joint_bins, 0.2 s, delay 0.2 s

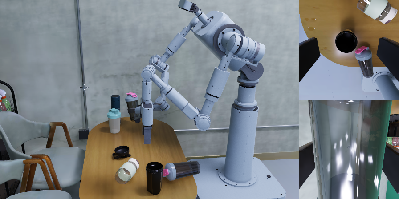R joints -7 83 -8 -69 -16 112 -52, 466 -361 135, 64 -71 -29, 74 68 -2, 80. L joints -155 -88 103 -114 -7 131 -16, 454 412 297, 2 2 -100, -2 -100 -2, 88. Camera 590 1770 985, -10 -93 -34, -99 11 0

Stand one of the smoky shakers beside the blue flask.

122 131 126 152 117 121 138 111 128 128 128 128 128 128 128 254
